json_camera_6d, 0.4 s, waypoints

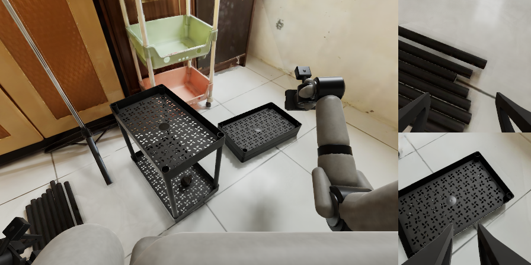R 341 -110 737, 3 -1 100, 100 2 -3, 26. L -452 331 576, 35 10 93, 87 33 -37, 69. Base. Camera 741, 0 -70 -71
{"right": {"position": [0.341, -0.110, 0.737], "rotation": [0.021, -1.000, -0.013, 0.999, 0.021, -0.031], "gripper": 0.026}, "left": {"position": [-0.452, 0.331, 0.576], "rotation": [0.346, -0.938, -0.026, 0.870, 0.332, -0.366], "gripper": 0.069}, "base": [0.000, 0.000, 0.000]}

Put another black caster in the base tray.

{"right": {"position": [0.341, -0.110, 0.737], "rotation": [0.021, -1.000, -0.013, 0.999, 0.021, -0.030], "gripper": 0.027}, "left": {"position": [-0.522, 0.372, 0.531], "rotation": [0.186, -0.978, 0.094, 0.972, 0.169, -0.166], "gripper": 0.071}, "base": [0.000, 0.000, 0.000]}
